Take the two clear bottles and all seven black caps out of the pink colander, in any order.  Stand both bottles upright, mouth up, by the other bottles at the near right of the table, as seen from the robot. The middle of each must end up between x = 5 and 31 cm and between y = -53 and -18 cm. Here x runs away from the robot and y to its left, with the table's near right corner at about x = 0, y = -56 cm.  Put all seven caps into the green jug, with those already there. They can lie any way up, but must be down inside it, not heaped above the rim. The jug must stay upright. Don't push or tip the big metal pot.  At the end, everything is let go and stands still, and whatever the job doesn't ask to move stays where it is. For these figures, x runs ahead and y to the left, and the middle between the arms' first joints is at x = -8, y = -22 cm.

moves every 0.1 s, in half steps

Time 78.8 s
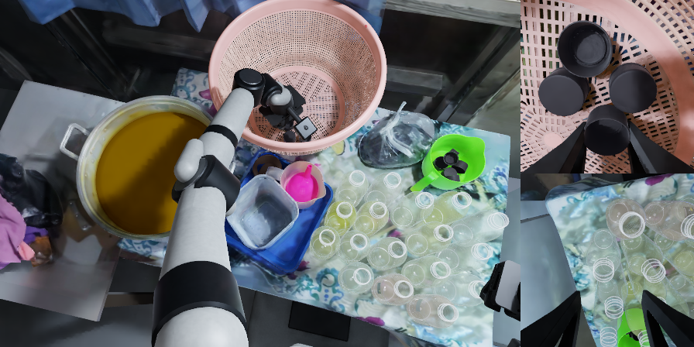C571 R578665249496600495411499545048e601578179 L494724359508600497421504439032e465631289

L492466512506500499500
L492458512508500498500
L490450512512498497500
L493426514514496497500
L493408514516496497500
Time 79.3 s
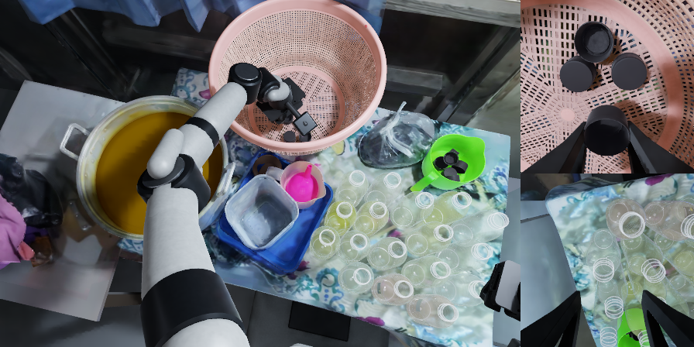C571 R578665249496600495411499545048e601578179 L494713360510599503421510440032e455623287

L501382514512492497500
L508368510506490499500
L518360506502490500500
L523360503500490500500
L539370490500490500500
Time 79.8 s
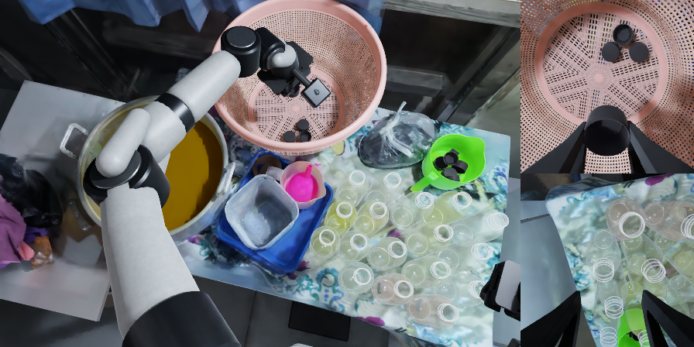C571 R578665249496600495411499545048e601578179 L499681361511599507426513434032e447606284

L555380480502488498500e492448490
L582404464502488498500e501460494
L596422453502488498500
L606454441503490497500
L621476433503494497500
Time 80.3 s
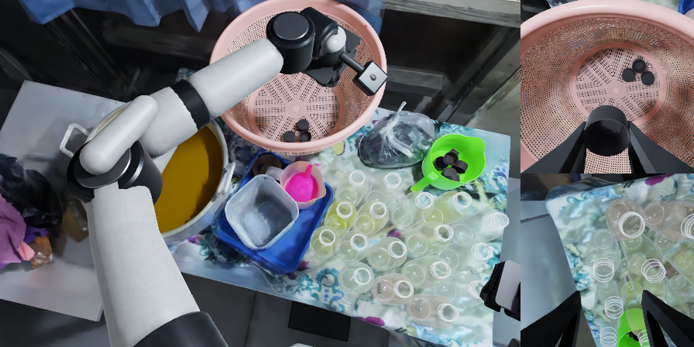C571 R578665249496600495411499545048e601578179 L521661351511599511435516426032e450597284

L624490431503494497500
L624496429505492497500
L626496428505494497500
L627496426505494497500
L625500426505494497500
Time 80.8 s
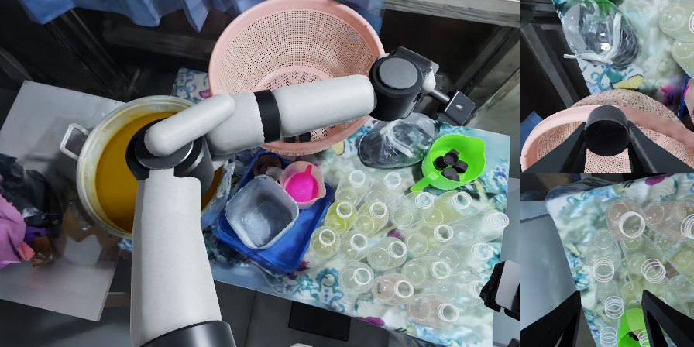C571 R578665249496600495411499545048e601578179 L551661335513598517443521421032e467598288

L627502424503496497500
L623524435503494497500
L615544447505492497500
L596582463504494499500
L581606477
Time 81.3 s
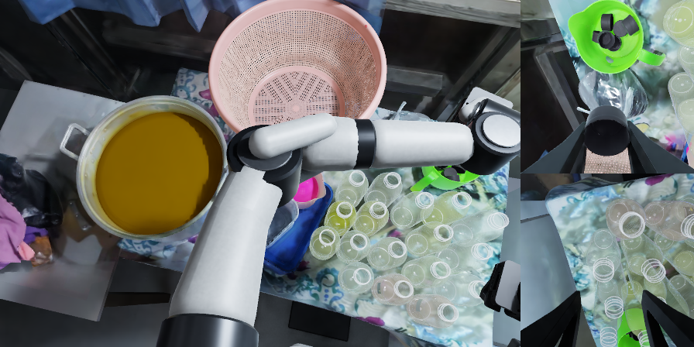C571 R578665249496600495411499545048e601578179 L579672323514597522448526419031e491607288

L553620497500498500500
L537624509
L523618511
L517608511
L518588508
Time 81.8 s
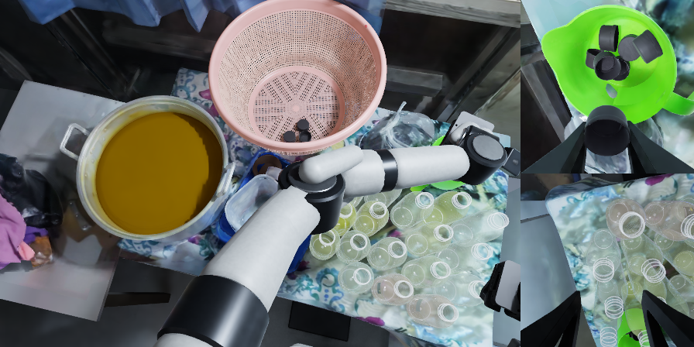C571 R578665249496600495411499545048e601578179 L586701328513597522448526418031e505623282

L518576506
L515556505
L515546501
L512528499
L509516496
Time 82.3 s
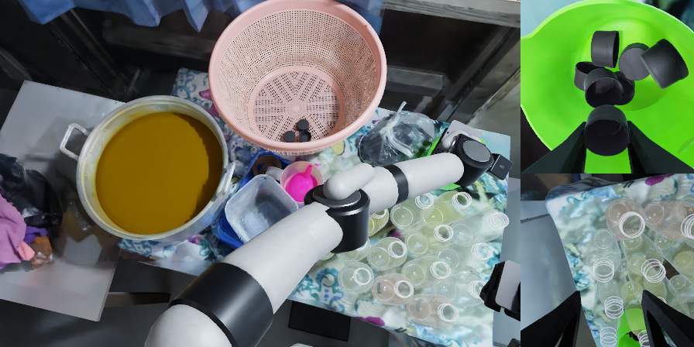C571 R578665249496600495411499545048e601578179 L588714330513597522448525418031e513628277

L508506498
Le498510500
Le494510501
L501500496
hold
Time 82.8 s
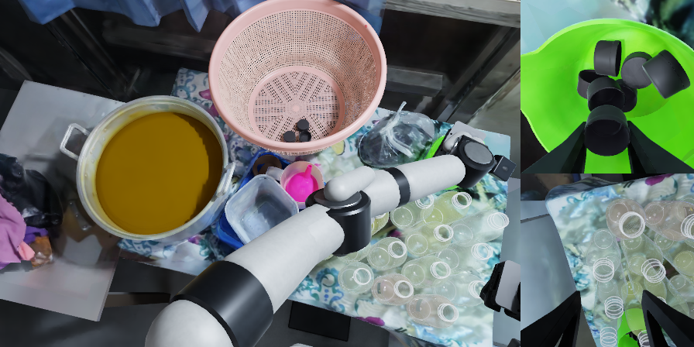C571 R578665249496600495411499545048e601578179 L589714330514596522448526419031e514629277

hold
hold
hold
hold
hold
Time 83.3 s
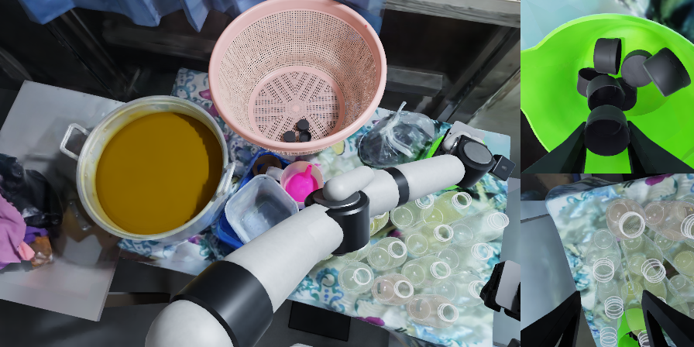C571 R578665249496600495411499545048e601578179 L589714330514597522448526419031e513630277

L500500500500500500514
L500498500500500500512
L500498500500500500508
hold
hold
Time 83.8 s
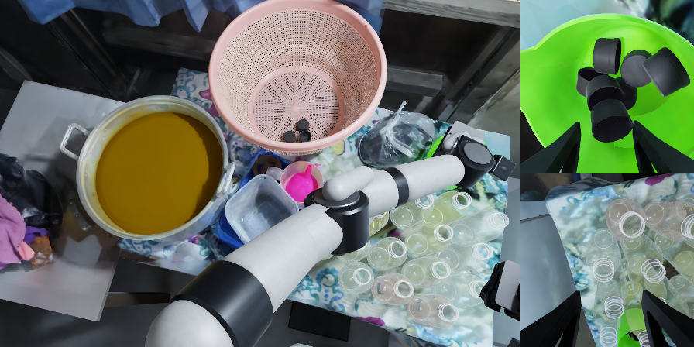C571 R578665249496600495411499545048e601578179 L589714330514597522448526419042e513630277

hold
L500490498
L497480497
L492454493
L488436492
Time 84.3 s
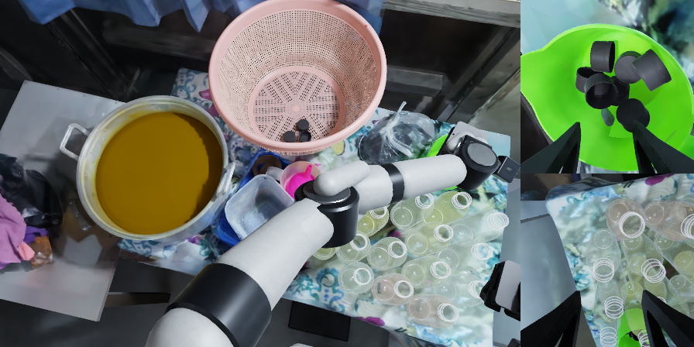C571 R578665249496600495411499545048e601578179 L588708327514597521448525418042e508628280

L484410491
L479392488
L475376487
L471368488502498502500
L449374499500492502500
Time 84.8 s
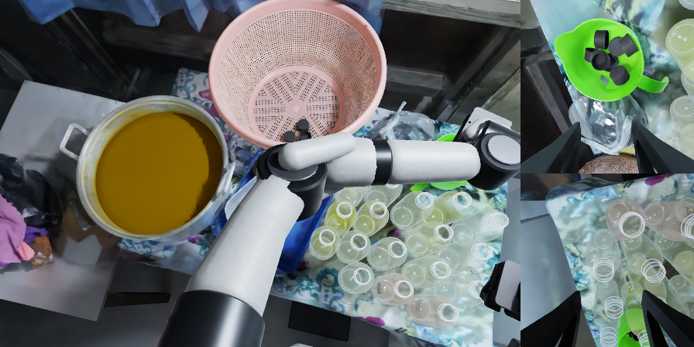C571 R578665249496600495411499545048e601578179 L583680321513597520448524418042e496614287

L435378510498490502500
L403408535497484505500
L384432551495478505500
L373466564491474506500
L371486568491474506500
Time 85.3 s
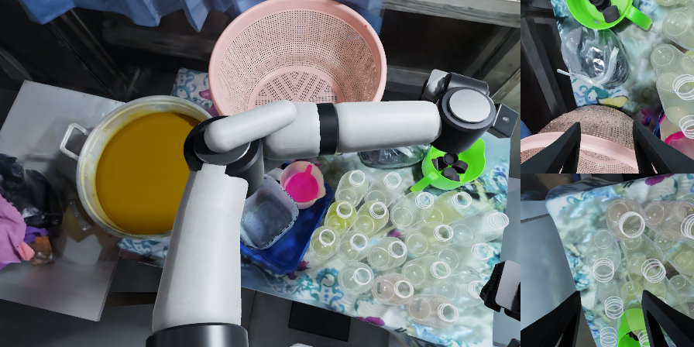C571 R578665249496600495411499545048e601578179 L557663330506599516462517409042e477600289

L373496568491476506500
L377498565489478506500
L379498565489476506500
L376498569491476506500
L375508568491476506500
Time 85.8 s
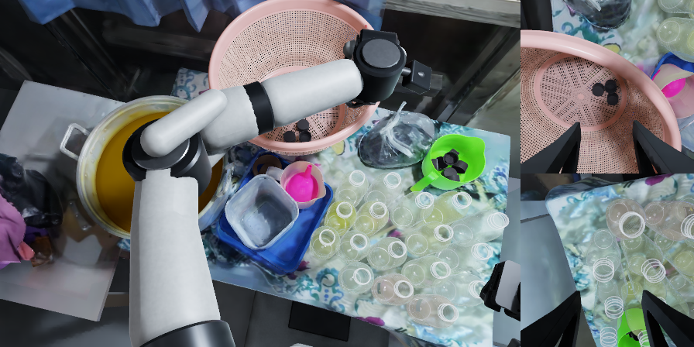C571 R578665249496600495411499545048e601578179 L526663345497600506480506402042e463598288

L377518565491474506500
L390552552489474506500
L401584542487474507500
L429616521487478507500
L455628508491482504500
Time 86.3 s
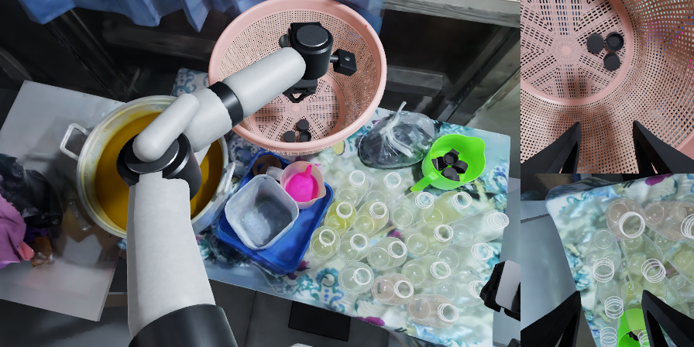C571 R578665249496600495411499545048e601578179 L500681355491599494504495400042e459605288

L489624496494490501500
L496616493495490503500
L497598497497492503500
L501586496498494500500
L502566498498496500500
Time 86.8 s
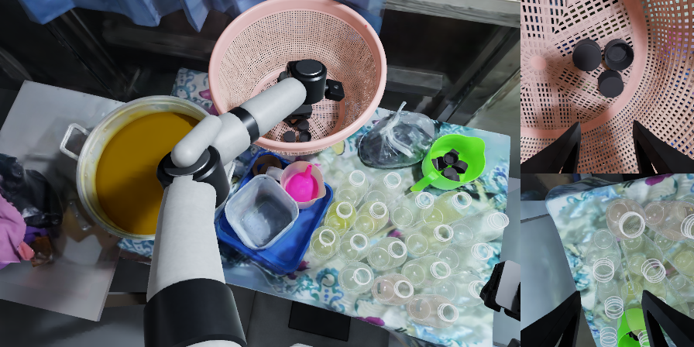C571 R578665249496600495411499545048e601578179 L498707353490599489513490401042e465620289

L500556498498496502500
L502536502
L505522503
L503510505
L501504506
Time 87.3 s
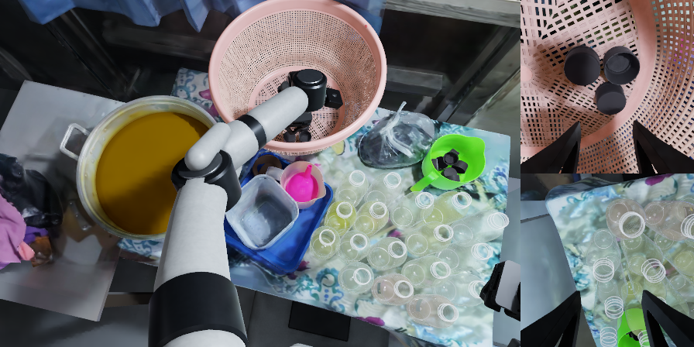C571 R578665249496600495411499545048e601578179 L498714352489599488514489402042e468624289

L501502506
L501502506
L499502506
L499502506
L499502504
L501502504
L501502504
L499502504
L499502504
L501502504
L501502504
L500512502500500500506
L498522498500500500506
L496538493
L496550491
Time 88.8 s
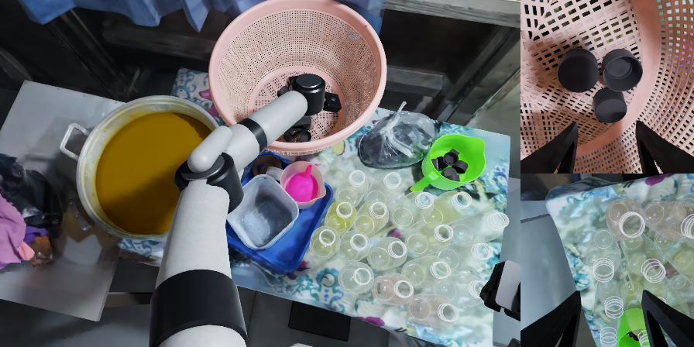C571 R578665249496600495411499545048e601578179 L497718351489599487515489402047e468627289

L497548495
L497540497
L500526500
L500518502
L499510504
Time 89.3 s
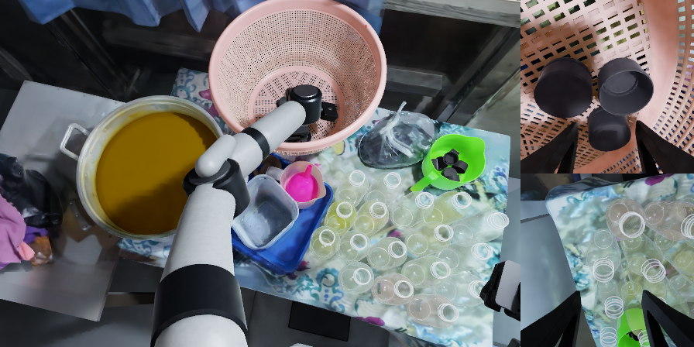C571 R578665249496600495411499545048e601578179 L496726350489599487515489402047e470631288

L501504504
L501502504
L501502504
L501502504
L501502504
L501502504
L501502504
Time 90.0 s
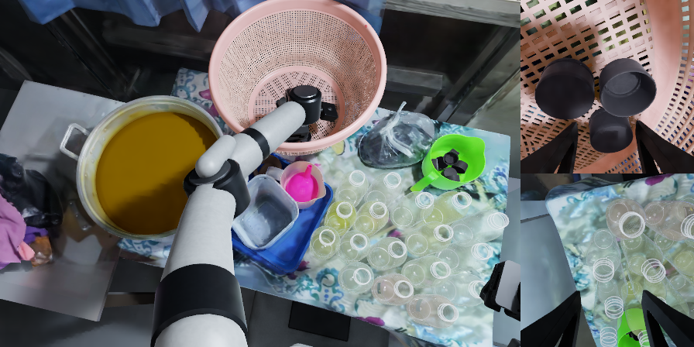C571 R578665249496600495411499545048e601578179 L496726350489599488514489402047e470631288

hold
hold
hold
L500500500502500500495
L500500500502500500495
L502500498500500500490
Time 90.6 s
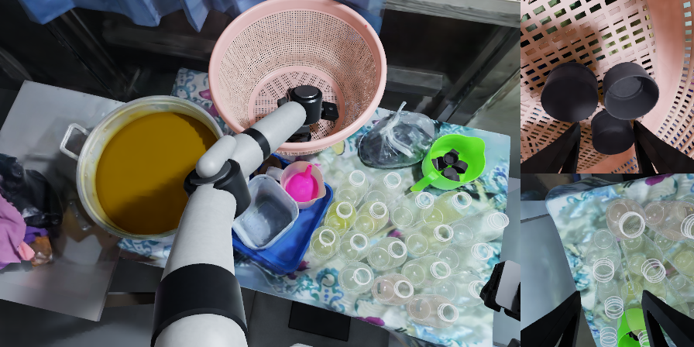C571 R578665249496600495411499545048e601578179 L496726351489599489514490401041e470631288

L500500498498500500490
L500500498498500500490
L498500498500498500490
L498500498500500500490
L500500498498500500495
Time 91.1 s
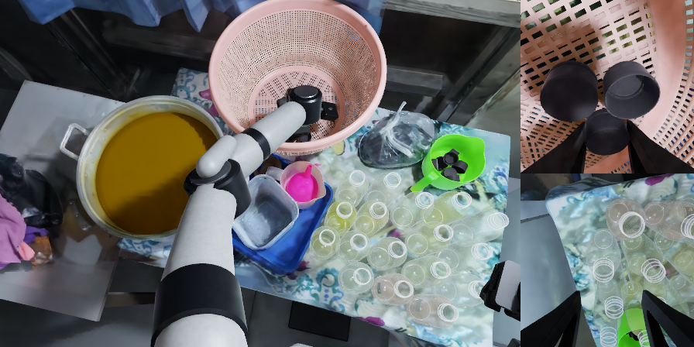C571 R578665249496600495411499545048e601578179 L496726351489599489514490401032e470631288

L502500498498500500495
L498490498500500500495
L496478501500500500505
L495460505502498500500
L494442511504498499500
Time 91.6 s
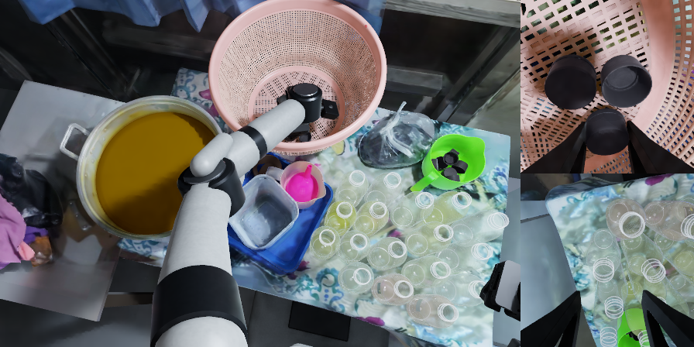C571 R578665249496600495411499545048e601578179 L496722351490599490513491401032e467628288

L499418515511500496500
L503404514515500495500
L503382516512500489500
L503368516507500484500
L505360513504502483500
